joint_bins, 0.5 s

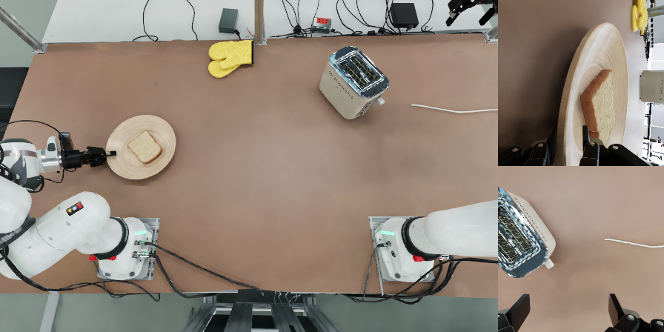R joints -1 6 -4 -88 -1 90 -2, 574 -580 424, -6 -3 -100, -5 -100 3, 88. L joints 41 27 9 -140 -57 109 78, 334 635 35, 30 -82 -49, 18 -46 87, 31. Camera -23 27 935, 32 3 -95, 0 -100 -3

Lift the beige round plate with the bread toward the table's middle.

128 128 128 128 128 128 128 255 127 128 129 128 128 128 128 89
